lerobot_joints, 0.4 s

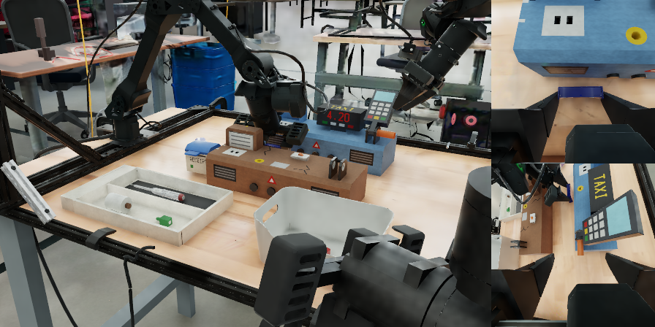R joints -47 85 65 -56 -31 -36, 162 -201 161, -20 50 -84, 96 -6 -27, 79. L joints 5 121 78 -44 -30 -84, 106 77 27, 50 -1 -87, -2 -100 0, 61. Camera -844 -372 426, 81 45 -38, 49 -87 -1
{"right_j1.pos": -47.2, "right_j2.pos": 85.0, "right_j3.pos": 64.6, "right_j4.pos": -55.7, "right_j5.pos": -30.6, "right_j6.pos": -35.9, "right_grip.pos": 99, "left_j1.pos": 4.8, "left_j2.pos": 120.9, "left_j3.pos": 78.4, "left_j4.pos": -44.1, "left_j5.pos": -30.2, "left_j6.pos": -83.5, "left_grip.pos": 76}

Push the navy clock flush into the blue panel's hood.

{"right_j1.pos": -47.2, "right_j2.pos": 85.0, "right_j3.pos": 64.6, "right_j4.pos": -55.7, "right_j5.pos": -30.6, "right_j6.pos": -35.9, "right_grip.pos": 100, "left_j1.pos": 4.8, "left_j2.pos": 120.8, "left_j3.pos": 78.5, "left_j4.pos": -44.4, "left_j5.pos": -30.2, "left_j6.pos": -83.5, "left_grip.pos": 25}
